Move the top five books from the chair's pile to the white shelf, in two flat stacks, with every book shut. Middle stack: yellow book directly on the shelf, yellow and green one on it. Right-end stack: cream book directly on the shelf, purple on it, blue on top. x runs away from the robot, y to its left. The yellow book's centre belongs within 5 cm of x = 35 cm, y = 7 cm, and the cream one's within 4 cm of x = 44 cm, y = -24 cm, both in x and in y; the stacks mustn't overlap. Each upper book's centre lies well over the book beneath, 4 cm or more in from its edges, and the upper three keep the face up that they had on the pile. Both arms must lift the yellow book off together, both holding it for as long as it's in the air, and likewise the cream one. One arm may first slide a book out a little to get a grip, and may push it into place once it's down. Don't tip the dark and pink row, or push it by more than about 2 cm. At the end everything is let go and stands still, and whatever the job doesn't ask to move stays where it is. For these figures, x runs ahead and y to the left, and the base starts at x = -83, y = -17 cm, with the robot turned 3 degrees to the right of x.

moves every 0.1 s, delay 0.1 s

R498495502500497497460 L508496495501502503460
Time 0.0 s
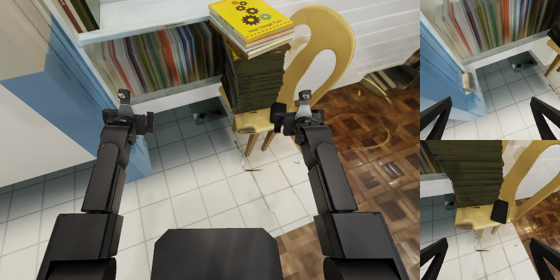C560 R570632346507554584599487501099e579609229 L435630347489553584599517503099e430608229

R495489505501494495460 L514491491503505506460
R494484506501491492465 L524488485504508508465
R496477509502491491485 L528486482504509510485
R493466514503487488500 L538479477506513513500
R488460517503483485500 L546473472508516515500
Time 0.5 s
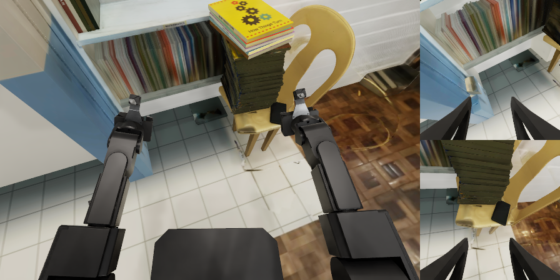C560 R567630347501555583597478513049e583607231 L443626341489548587595530495049e430608224

R486453519504480481500 L555470465508518518500
R485450520505478480500 L556468462509519520500
R483448520505476479500 L559466462509520519500
R484447520504476478500 L558467461509520519500
R483447520504475478500 L558467461509520519500
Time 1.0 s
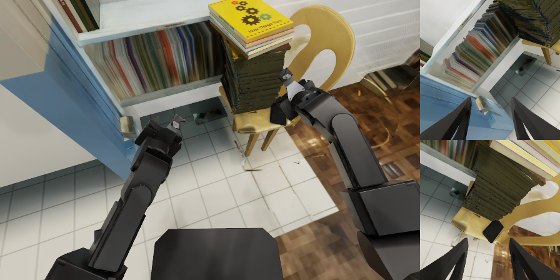C560 R558612354487556582573450547049e596598245 L470613325503534594574563475049e428608214

R482447520505475478500 L558468460509519519500
R482449519504476478500 L558468460509519519500
R482450518503476478500 L559468459508520519500
R483451519503477480500 L558467460509520518500
R487456519503479480500 L557464462510520518500
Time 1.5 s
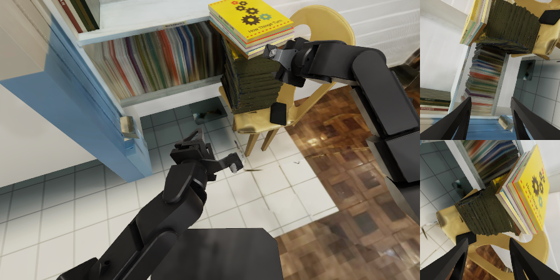C560 R547590362473561575521428566049e606579268 L499601305522527594534588466049e427608216

R491465517502482482500 L554465466510519517500
R493469516501484483500 L552465468509517514500
R497475513500488486500 L544470474507514510500
R499479512501492489500 L535473479506511507500
R498485509501493492500 L524480485506508507500
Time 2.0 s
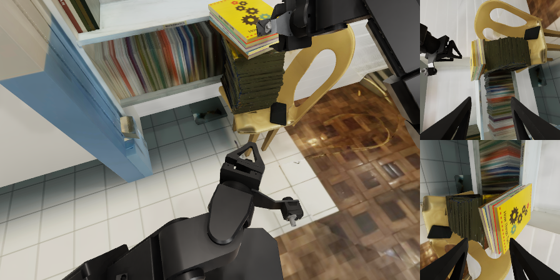C560 R540574368468567567480426565049e606559285 L522589289540526588497596472049e436609229

R497488507500493493500 L523482487505508505500
R499491506500497495500 L513488493503505502500
R501494505 L506491499
R502499502 L500495501
R501499501 L500496501
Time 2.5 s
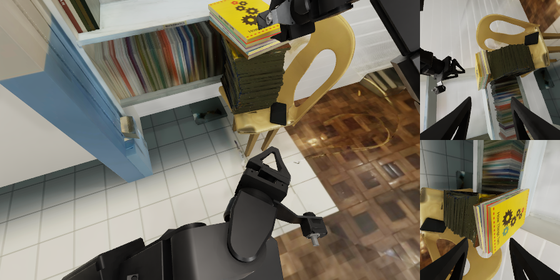C560 R539570369468569564470428563049e606551289 L529585284545526586489597477049e442610234

L501496501
R501498501 L500496501
R500498501 L500497501
R500498501 L500497500
hold
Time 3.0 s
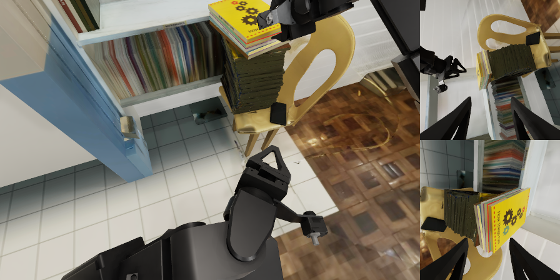C560 R540570370469570564470428563049e606551289 L529584285545525586489597478049e442610235

hold
B505499501
B510498502
B515497503
B518496504
B520495504
B520495504
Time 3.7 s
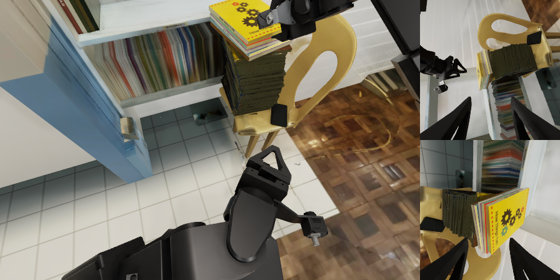C560 R539569373468570564470428563049e605550293 L528583288545525586489597478049e441609238

B520495505
B520495505
B520495504
B520495504
B520495504
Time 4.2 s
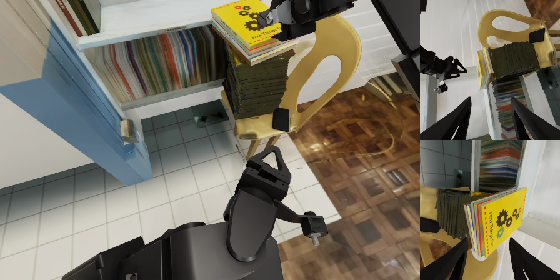C560 R537569375468570564470428563049e603550295 L526583290545525586489597478049e440609240

B520495504
B520495505
B520495505
B520495505
B520495504
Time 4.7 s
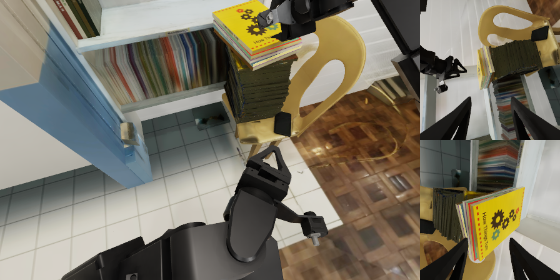C561 R535572371467570563468428562049e603553292 L526586285543525587490597477049e441612233

B520495504
B519495504
B519495504
B519495504
B520495504
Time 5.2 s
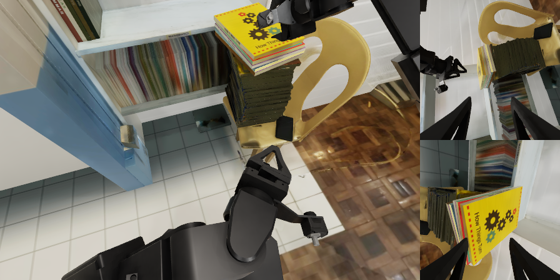C560 R540569373468570564470428563049e607550293 L530583288545525586489597478049e443609238

B520495505
B520495505
B520495505
B520495504
B520495504
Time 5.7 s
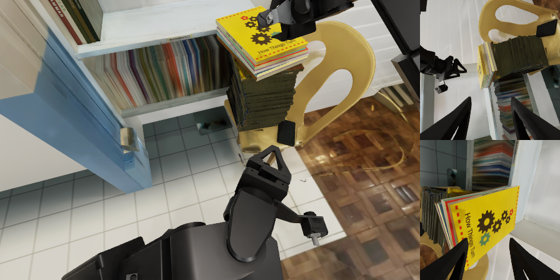C561 R537567375468570564469428563049e604548295 L527581290544525586489597478049e441607239

B520495504
B520495504
B520495504
B520495504
B519496505
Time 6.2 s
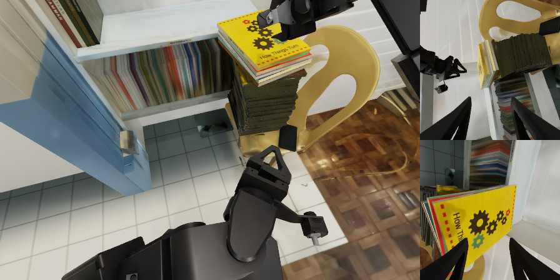C560 R537570375468570564470428563049e603551295 L526584290545525586489597478049e439609240

B519496505
B519495505
B520495504
B520495504
B520495504
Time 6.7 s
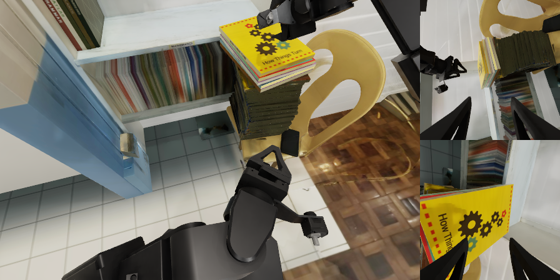C560 R542569375468570564469428563049e609550296 L532583290544525586489597478049e446608239

B520495504
B520495505
B520495505
B520495504
B520495504
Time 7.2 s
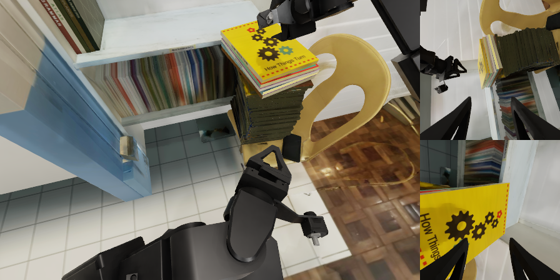C561 R536568376468570564469428563049e603549296 L526582291545525586489597478049e440608241

B519495504
B519495504
B519495504
B520495505
B520495505
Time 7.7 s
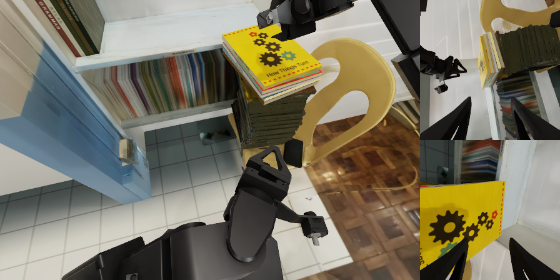C560 R539565373468570564469428563049e606546293 L529579287544525586489597478049e443605237

B520495504
B520495504
B520495504
B520495504
B520495505
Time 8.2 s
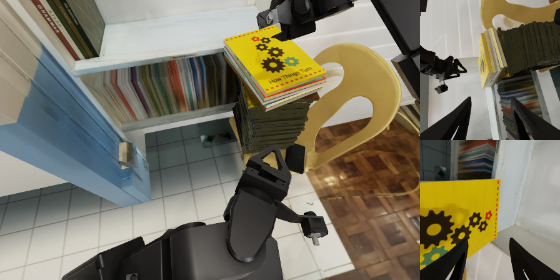C561 R538569374468570564469428563049e605550294 L528583288544525586489597478049e442609238

B519495505
B519495504
B519495504
B520495504
B520495504
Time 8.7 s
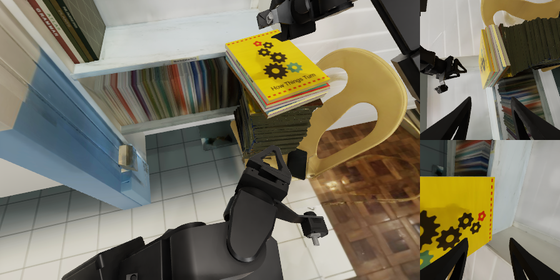C560 R540570375467570564469428562049e608551296 L531584290543525587490597478049e445610238

B520495505
B520495505
B520495504
B520495504
B520495504
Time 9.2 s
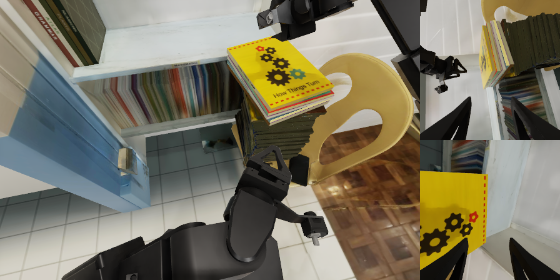C560 R535568379468570564469428563049e602549299 L525582294544525586489597478049e439608243

B519495504
B519495505
B519495505
B519495504
B520495504
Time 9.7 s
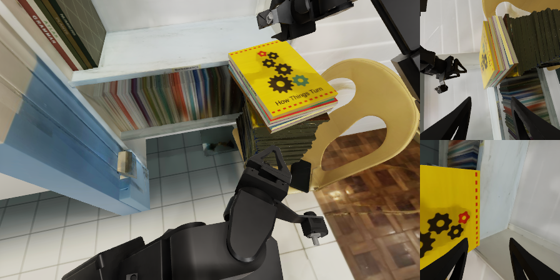C561 R540570372468570564469428563049e607550292 L530584287544525586489597478049e444609236

B515496503
B510497502
B506498501
hold
hold
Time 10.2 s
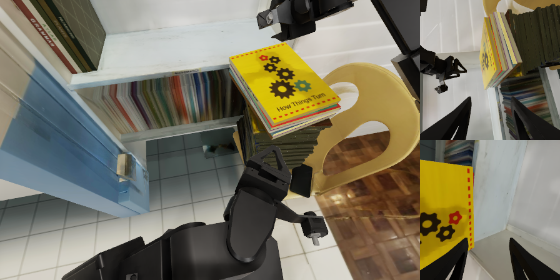C560 R537568377468570564469428563049e604548298 L527582292544525586489597478049e441607241

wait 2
R501503506
R501507512499500500500
R503515524497500498500
R502519533496500498500
R504525540495501498500
